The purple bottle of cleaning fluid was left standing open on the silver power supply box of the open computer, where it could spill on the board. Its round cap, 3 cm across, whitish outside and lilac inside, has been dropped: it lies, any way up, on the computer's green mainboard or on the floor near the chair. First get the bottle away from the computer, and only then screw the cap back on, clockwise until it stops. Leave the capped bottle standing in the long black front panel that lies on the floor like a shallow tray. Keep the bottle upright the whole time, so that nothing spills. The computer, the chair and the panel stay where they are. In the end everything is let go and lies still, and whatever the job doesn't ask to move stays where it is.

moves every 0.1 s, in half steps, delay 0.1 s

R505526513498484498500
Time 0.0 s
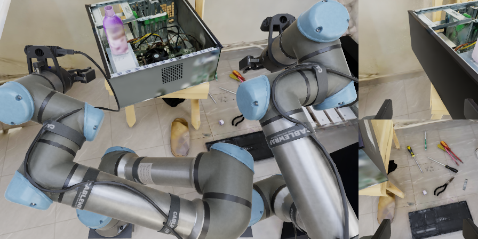C559 R563630376499588547600500503087 L420628376498555584600503500088

R509550525495468495500
R518590545490446492500
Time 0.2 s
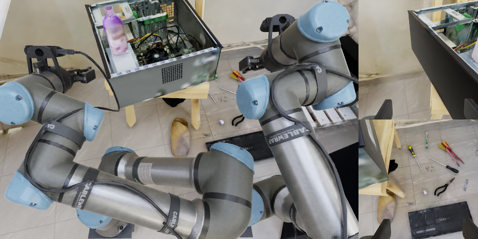C559 R564632377497588547600499508087 L420628376498555584600503500088

R521606553488434490500
R525624562486426491500
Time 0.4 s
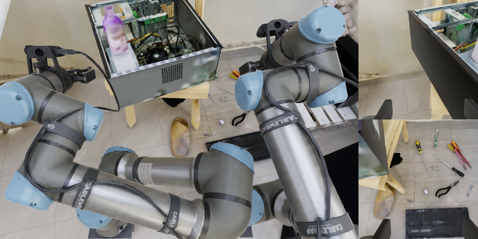C559 R565640381492590543597497525087 L420628376498555584600503500088

R525622560486424491500
R525624560486424491500
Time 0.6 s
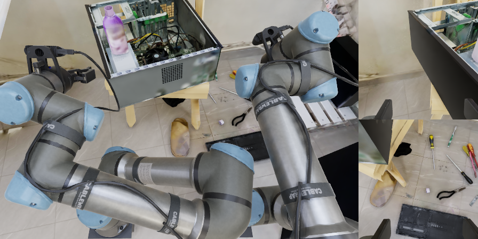C559 R567651387485592536588496547087 L420628376498555584600503500088

R524624558487424488500
R522622557488426490500
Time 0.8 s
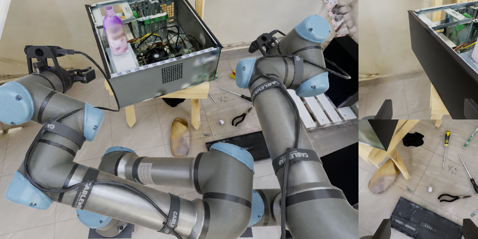C559 R570662392480594527574496567087 L420628376498555584600503500088

R522622555488424490500
R521624553489428494500
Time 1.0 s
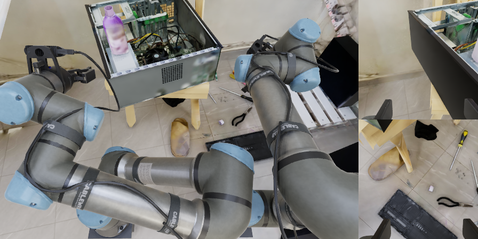C559 R572673397478596519556497583087 L420628376498555584600503500088

R519628551489430496500
R517634552494446509493 L501492506502514498500
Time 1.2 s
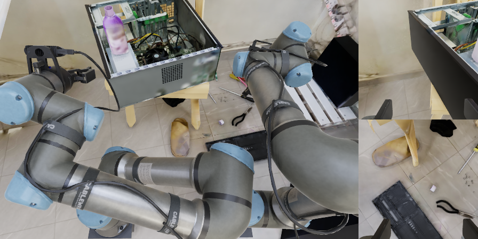C559 R574685401476597510536499593087 L420628376498555584600503500088

R512636551496456519493 L505484513504530497500
R512640547496464529489 L507470523507550494500
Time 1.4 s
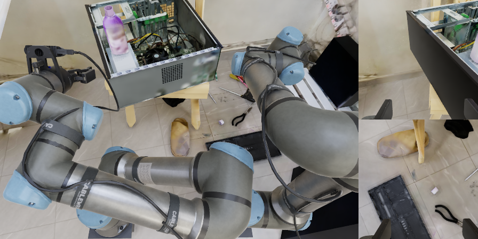C559 R575697406472596503519502598083 L420627377503554584600502496088

R509640545496464529495 L508464527507560494500
R509642543496464529490 L510460529509568492500
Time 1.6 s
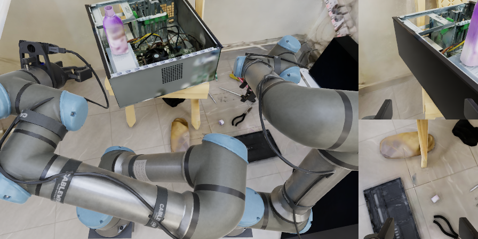C559 R576709410464593498508505600078 L421624379517553583598501480088

R509642541498466529494 L510462529507570493500
R508644537496464529490 L516462529509570492500
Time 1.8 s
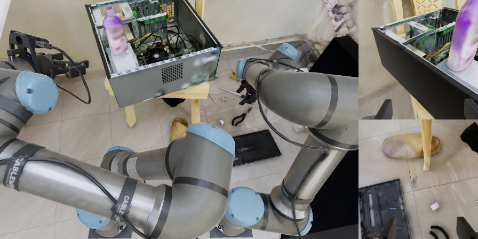C559 R577722414456589493496506600073 L422621381535550579591499460088

R508644537496464529495 L519460533507570493500
R506644538495464527490 L538456543509570492500
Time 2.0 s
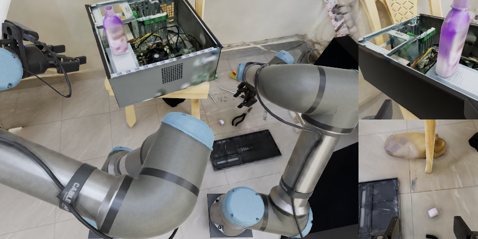C559 R577735417449585486484506599067 L423617384553547570580498440088

R506644538498466529494 L552452553507570493500
R508644537496466529489 L567452558509570492500
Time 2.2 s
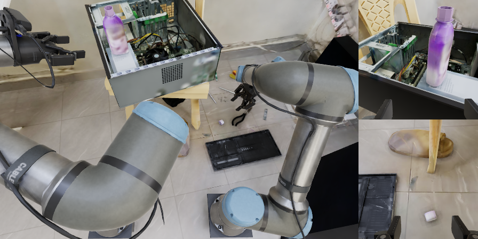C559 R578748421443580479473506596062 L426613388569544558565498424088

R507642535496464529495 L567452558507568493500
R506620529497470523493 L559460547507558493500
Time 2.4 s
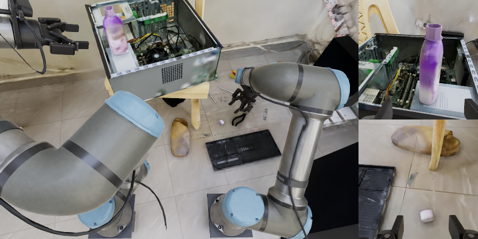C559 R578761424439574472462504592057 L432609393581541543547498412088

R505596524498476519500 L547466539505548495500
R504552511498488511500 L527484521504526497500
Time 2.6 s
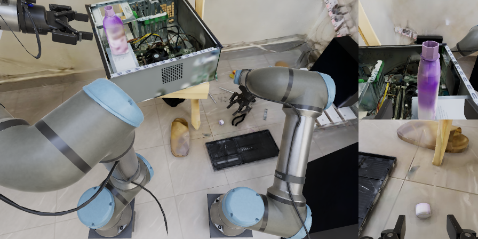C559 R579771427437569465453502588053 L438605397588538528531499405088

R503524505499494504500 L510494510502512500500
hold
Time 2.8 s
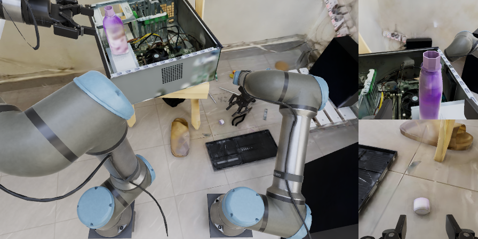C559 R579776428436567462450500586052 L440603399590538521523500403088

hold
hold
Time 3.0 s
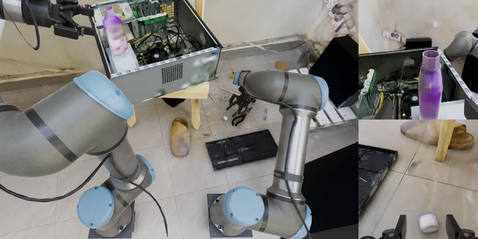C559 R579776428436567462450501586052 L440604399590537521523500403088

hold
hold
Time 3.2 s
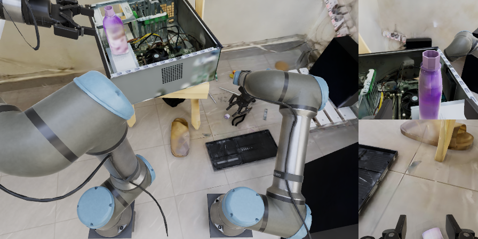C559 R579776428436567462450501586052 L440604399590538521523500403088

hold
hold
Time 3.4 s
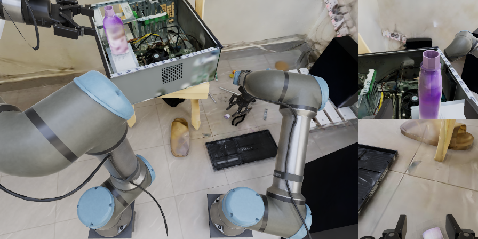C559 R579776428436567462450501586052 L440604399590538521522501403088

R502514512500486500500
R506526521500470500500
R508540529500454500492
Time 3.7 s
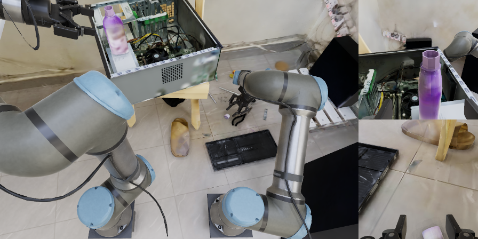C559 R580777429438567459446501584052 L440604399590538521522501403088

R508542527500450500492
R501542516500464500492
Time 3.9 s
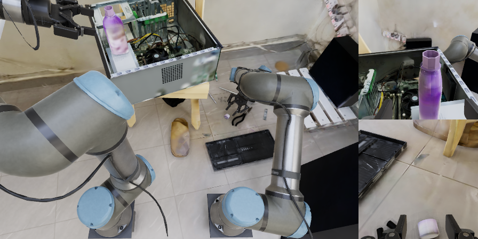C559 R581781431444567451434501575048 L440604399590538521522501403088

R497540505500482502500
R492536491
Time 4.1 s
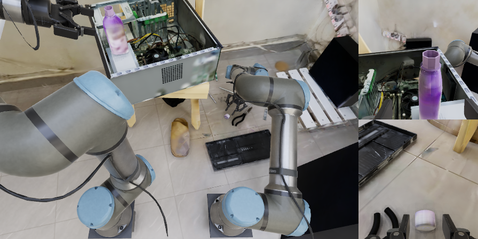C559 R581785433450567445426501568044 L440604399590538521522500403088

R490534492
R490524490
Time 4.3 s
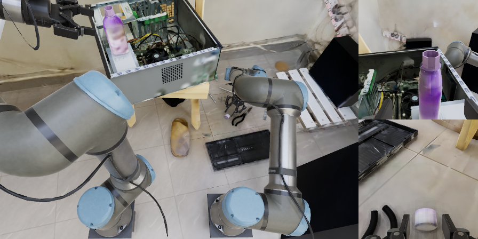C559 R580788432450567445426500567043 L440604399590538521522500403088

R492516491
R495506497500500500460
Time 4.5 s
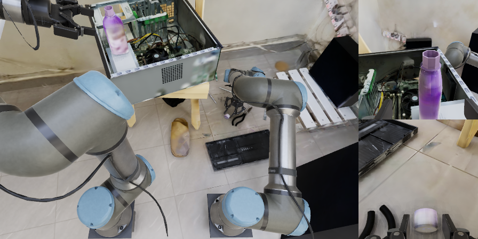C559 R580790432450567445426500567043 L440604399590538521522500403088

R498504498500500500460
R498502498500500500460
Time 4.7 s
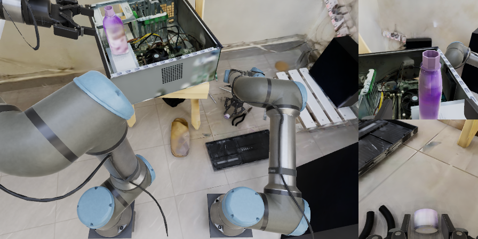C559 R579790431450567445426500567035 L440604399590538521522500403088

R500502498498500500470
R500502498498500500470
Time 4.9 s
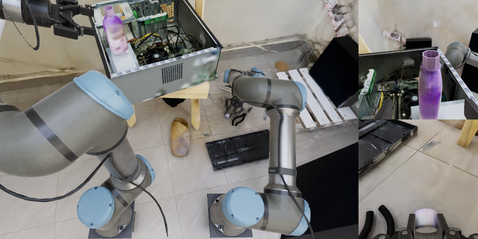C559 R579790431450567445426500567030 L440604399590538521522500403088

R498500498498500500470
hold
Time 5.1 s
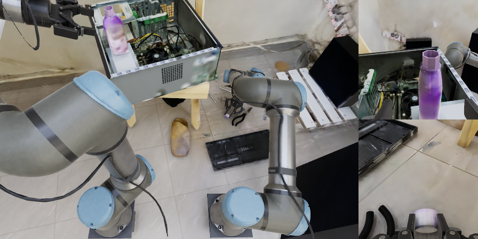C559 R579790431450567445426500567030 L440604399590538521522500403088

hold
R507474496512500489490
R518446496524500479490
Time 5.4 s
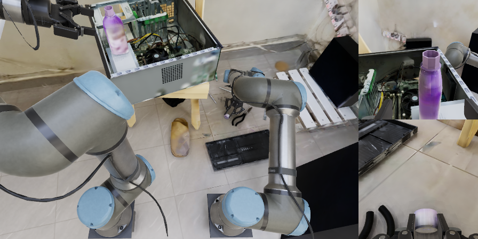C559 R579790431451567445426500567030 L440604399590538521522500403088

R529444494529500472490
R535464499527502474490
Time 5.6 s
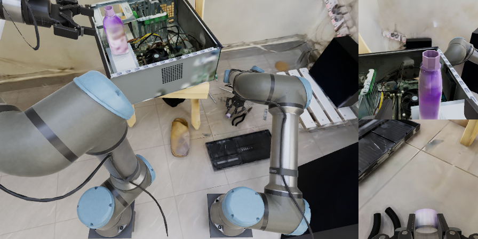C559 R581786431456575451426500567030 L440604399590538521522500403088

R536484497523504475490
R538484496526504476490
